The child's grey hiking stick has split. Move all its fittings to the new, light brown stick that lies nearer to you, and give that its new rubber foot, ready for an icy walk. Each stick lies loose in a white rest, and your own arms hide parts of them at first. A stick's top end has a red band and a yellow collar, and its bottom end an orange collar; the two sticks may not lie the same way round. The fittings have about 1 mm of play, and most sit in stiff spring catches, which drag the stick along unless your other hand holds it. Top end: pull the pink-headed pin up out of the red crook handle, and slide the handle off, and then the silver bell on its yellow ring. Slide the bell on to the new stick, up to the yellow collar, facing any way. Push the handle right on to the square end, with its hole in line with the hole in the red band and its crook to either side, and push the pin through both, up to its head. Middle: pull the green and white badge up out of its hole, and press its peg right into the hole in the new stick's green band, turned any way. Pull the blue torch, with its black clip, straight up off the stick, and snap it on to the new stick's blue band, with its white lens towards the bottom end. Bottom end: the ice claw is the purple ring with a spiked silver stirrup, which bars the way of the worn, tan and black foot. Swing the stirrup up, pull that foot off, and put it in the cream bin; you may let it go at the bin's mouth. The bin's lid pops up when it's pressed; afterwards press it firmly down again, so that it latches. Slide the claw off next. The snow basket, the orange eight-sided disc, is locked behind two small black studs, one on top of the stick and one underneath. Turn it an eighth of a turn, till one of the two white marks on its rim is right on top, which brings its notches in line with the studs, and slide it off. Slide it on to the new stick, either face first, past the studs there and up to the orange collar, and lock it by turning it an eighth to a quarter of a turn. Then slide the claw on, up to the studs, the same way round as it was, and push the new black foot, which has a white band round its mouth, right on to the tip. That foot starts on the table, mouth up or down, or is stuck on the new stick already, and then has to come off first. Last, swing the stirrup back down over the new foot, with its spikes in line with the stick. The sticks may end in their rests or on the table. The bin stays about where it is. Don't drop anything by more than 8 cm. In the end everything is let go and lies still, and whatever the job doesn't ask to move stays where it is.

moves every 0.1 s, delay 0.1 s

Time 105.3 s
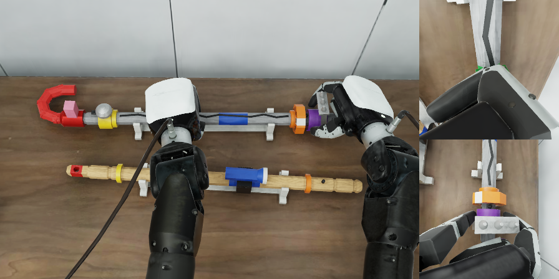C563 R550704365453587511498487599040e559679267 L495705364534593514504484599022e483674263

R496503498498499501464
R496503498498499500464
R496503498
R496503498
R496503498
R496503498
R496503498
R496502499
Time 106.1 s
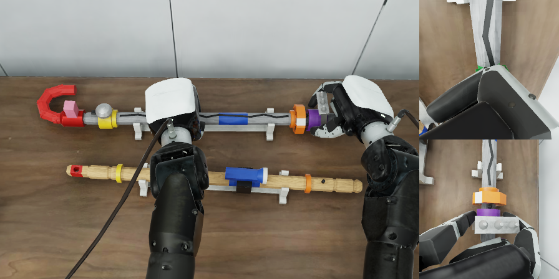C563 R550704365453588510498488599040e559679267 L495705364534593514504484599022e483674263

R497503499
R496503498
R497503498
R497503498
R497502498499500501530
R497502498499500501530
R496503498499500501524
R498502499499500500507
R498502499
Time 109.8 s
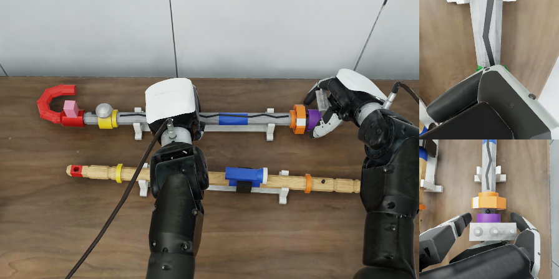C563 R548704365452587491499510600061e559671275 L495705364534593514504484599022e483674263

R503501499
R503500499
R503501499
R503501500
R503500500
R503500500
R503500500
R503501500
R503501500
R503500500
R503500500
R503500500
R503500500
R503500500
R503500500
R502500500
R502500500
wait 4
R503499500
R505499500
R505498500498500500500
R504498500496501500500
R502499500493501499500
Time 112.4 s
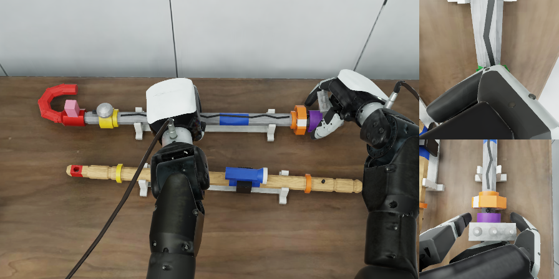C563 R549704365452587489499512599061e559669276 L495705364534593514504484599022e483674263

R501500500492501498500
R499500500494501499500
R499500501496501499500
R498500501
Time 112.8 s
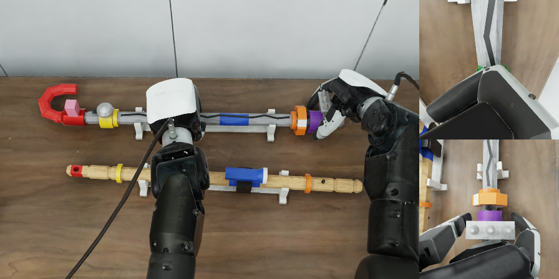C563 R550706364453586481501522598061e560667278 L495705364534593514504484599022e483674263

R498497503
R498495504
R498495504
R498495504
R498495504
R498495504
R499497503
R499497502
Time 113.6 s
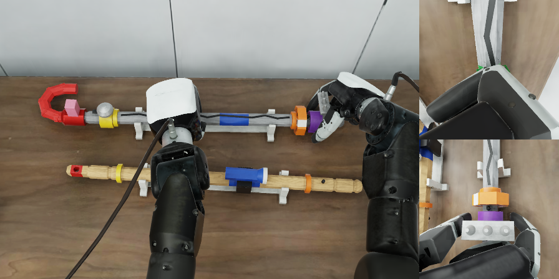C563 R550706363453586480501523597062e559666278 L495705364534593514504484599022e483674263

R499497502
R499497502
R499497502
R499497501
R499497501
R500498502
R501497502
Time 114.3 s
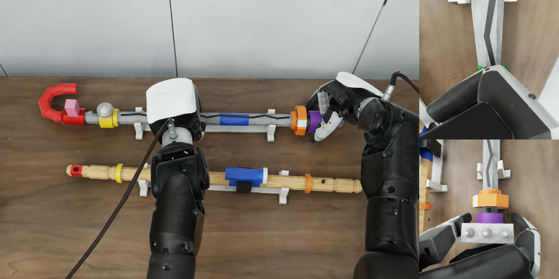C563 R549706363453586480501523597062e559666278 L495705364534593514504484599022e483674263

R501497502
R502497502
R502497502
R502497502
R502497501
R502497501
R501498501
R501498501
R502498502
R501498502
R501498501
R502497501501500500496
R503496501
R503497501501500500460
R502498501501500500460
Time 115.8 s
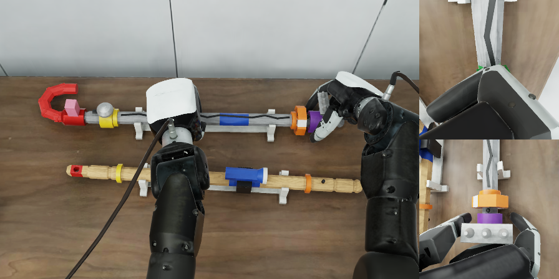C563 R549706364453586480501523597040e559666279 L495705364534593514504484599022e483674263

R502498501500500500463
R502498501500500500469
R502498501501500500469
R502497501501500500469
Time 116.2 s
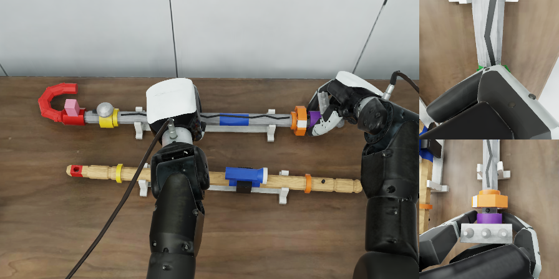C563 R549706364453586480501523597035e559667278 L495705364534593514504484599022e483674263

R502498501
R502498501
R502498501
R502498501
R502498501
R502498501
R502498501
R502498501
R501499501
R501499501
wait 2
R501499500504500501490
R501499500508500502490
R500499501511500503490
R500500500511501503490
R504501500507502502490 L497500500
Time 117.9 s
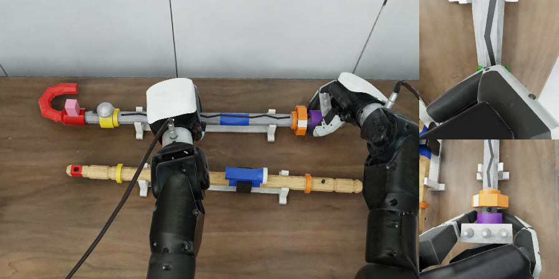C563 R549705364451587488500513599035e559670275 L495705364535593514504484599022e483674263

R507501500503502500490 L495500501
R510500501501504499490 L494501500
R513499502501507498490 L492500500
R516498503501508498490 L490500500
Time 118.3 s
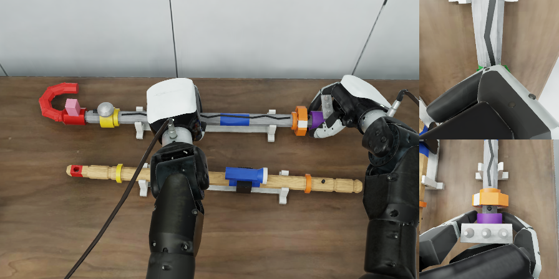C563 R550706363450587493502509600035e559673273 L495705364535593513505484599022e483674263

R519498503501508498490 L487501501
R522498503501504498490 L486500501
R525498504501502498490e507496503 L485500501
R528498504501500499490e511494504 L485500502
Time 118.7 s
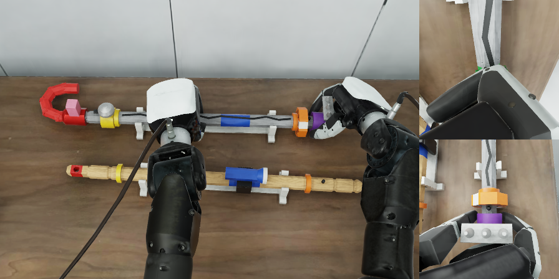C563 R550706363450586493502509600035e559673272 L496705363536593512508484598022e482675263

R531499503501501499490 L485500502500497502490
R524498502501502500490 L488500502
R515499501500504500490 L491500501
R511500501500505500490 L492500501
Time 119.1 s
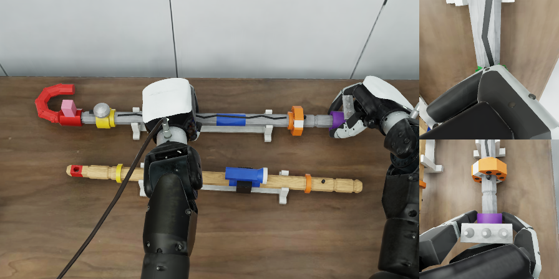C563 R560705363451587495505509599035e563672273 L493705364535593512506484599022e482675263

R510500501500505500490 L494500501
R511499501500502499490 L494500501
R512499501500498499490 L495501501
R513500500500496499490 L495500500
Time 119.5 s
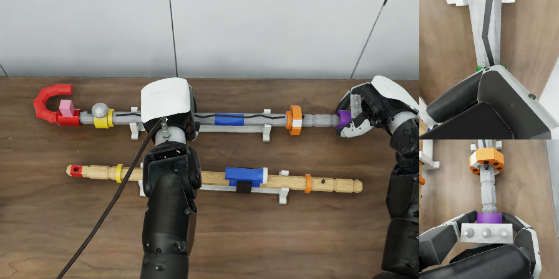C563 R564705363452587496507509599035e564672273 L493705364534593513506485599022e482675263

R511500500500496499490 L496500500
R510499501501500500490 L496500501
R509498502501503500490 L496500501
R509500502500504501490 L496500500
